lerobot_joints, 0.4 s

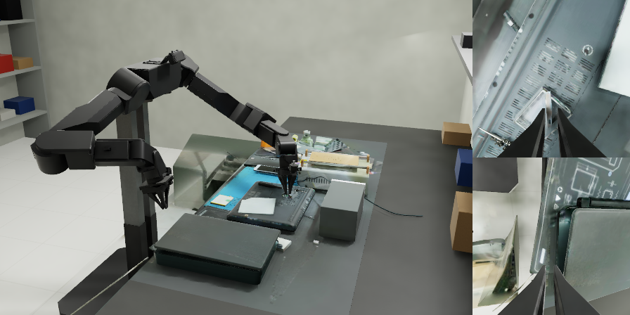R joints 28 64 -11 -125 -20 61 52, 213 -362 117, 28 2 -96, 96 6 29, 9. L joints 54 -13 -64 57 51 -24 -62, 543 20 59, 16 -33 -93, -88 -48 3, 13. Camera 939 -1669 826, -32 88 -34, 94 34 0
{"right_j1.pos": 28.0, "right_j2.pos": 63.8, "right_j3.pos": -11.1, "right_j4.pos": -124.8, "right_j5.pos": -19.7, "right_j6.pos": 61.2, "right_j7.pos": 52.5, "right_grip.pos": 9, "left_j1.pos": 53.6, "left_j2.pos": -13.3, "left_j3.pos": -63.5, "left_j4.pos": 56.9, "left_j5.pos": 50.7, "left_j6.pos": -23.6, "left_j7.pos": -61.7, "left_grip.pos": 13}

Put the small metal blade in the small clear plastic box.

{"right_j1.pos": 28.0, "right_j2.pos": 63.8, "right_j3.pos": -11.1, "right_j4.pos": -124.8, "right_j5.pos": -19.7, "right_j6.pos": 61.2, "right_j7.pos": 52.5, "right_grip.pos": 9, "left_j1.pos": 54.0, "left_j2.pos": -14.6, "left_j3.pos": -63.3, "left_j4.pos": 58.7, "left_j5.pos": 50.7, "left_j6.pos": -22.8, "left_j7.pos": -63.1, "left_grip.pos": 14}
